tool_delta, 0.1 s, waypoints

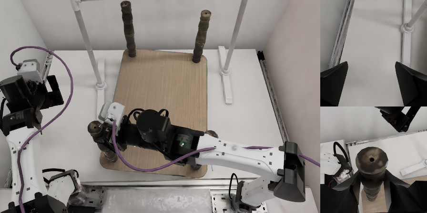R -162 617 266, -96 16 25, 25 -3 97, 36. L -389 705 449, -16 52 84, 98 -1 20, 80. Camera 961, 1 87 50, 100 -1 0

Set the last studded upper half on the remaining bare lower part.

R491515491450499509493 L501500499499501501499
